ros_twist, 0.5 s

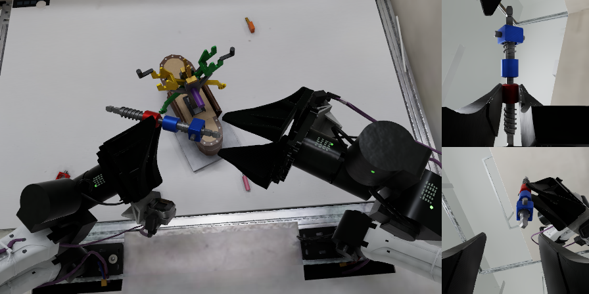R 137 -50 382, 55 83 -8, -36 15 -92, 67. L 170 63 353, 24 -86 45, 55 -26 -79, 21. Camera -30 -28 804, 33 -1 -94, -7 -100 -1

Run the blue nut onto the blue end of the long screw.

right_twist: {linear: {x: -0.003, y: 0.004, z: -0.001}, angular: {x: -0.22, y: -0.17, z: 0.03}}
right_gripper: {position: 0.066}
left_twist: {linear: {x: 0.017, y: -0.045, z: -0.086}, angular: {x: 0.28, y: 0.26, z: -0.08}}
left_gripper: {position: 0.000}
